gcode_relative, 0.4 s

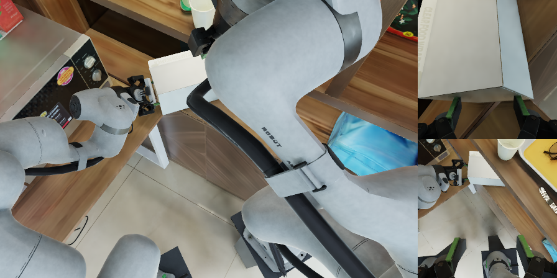R 282 -175 603, 43 -3 -90, -4 -100 2, 74. L 600 -81 92, 27 -72 -64, -85 14 -51, 72. Camera -64 38 1037, 38 -20 -90, -47 -88 0

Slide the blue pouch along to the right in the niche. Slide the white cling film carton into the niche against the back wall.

T1 G91 G1 X0.0 Y0.0 Z0.0 A0.0 B0.0 C0.0 S75.0
T2 G91 G1 X-5.7 Y-14.7 Z1.4 A-0.1 B-0.1 C0.5 S72.5
